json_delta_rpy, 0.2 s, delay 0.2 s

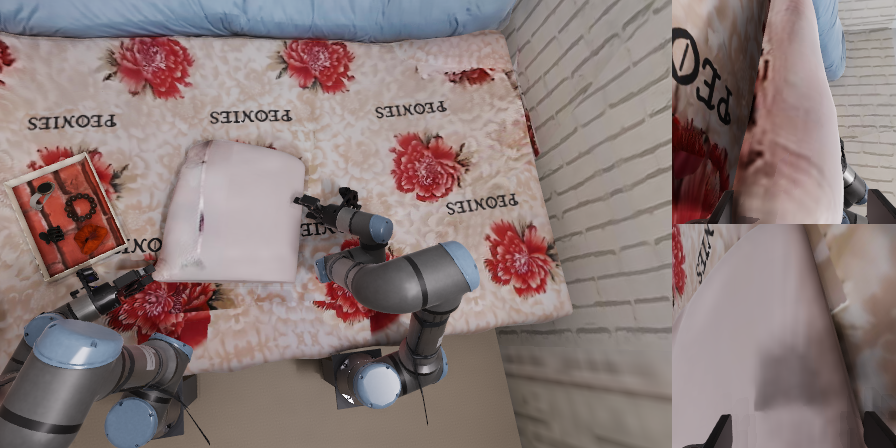R 553 -167 48, 45 67 -59, -33 -49 -81, 88. L 378 269 90, 47 -87 -17, 8 -15 98, 88. Camera 158 -12 1325, 25 -20 -95, -12 -98 17

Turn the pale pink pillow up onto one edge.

{"right": {"position": {"x": 15.4, "y": 1.1, "z": -1.5}, "rotation": {"roll": 0.0, "pitch": -0.1, "yaw": 0.4}}}
